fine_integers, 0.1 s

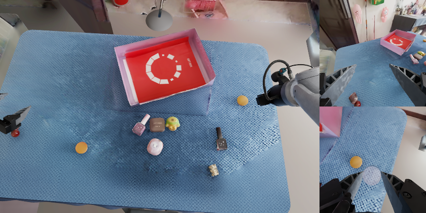R 488 -365 58, 31 12 -94, 34 -94 0, 40. L 363 392 194, 76 -33 -56, -40 -92 0, 83. Camera 103 -28 841, 39 3 -92, 6 -100 0
48836,-36454,5812,-29932,-5232,-5052,4033,36342,39239,19408,25635,-5432,13608,8260

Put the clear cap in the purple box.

49630,-35039,8050,-29912,-5209,-5244,0,36342,39239,19408,25635,-5432,13608,8260
